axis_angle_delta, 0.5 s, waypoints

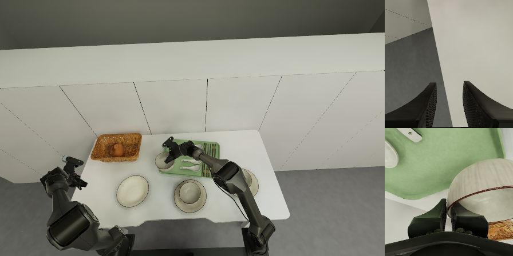R 437 89 105, 36 45 -82, -75 66 4, 5. L 257 548 209, 37 34 -87, -22 -88 -43, 26. Camera -115 -40 987, 65 0 -76, -4 -100 -3

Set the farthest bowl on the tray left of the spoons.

right position: 2.3 -2.0 -0.1; rotation: 0.80 -0.53 -0.28 2.6; gripper: 0.0
left position: 0.0 0.0 0.0; gripper: 2.6
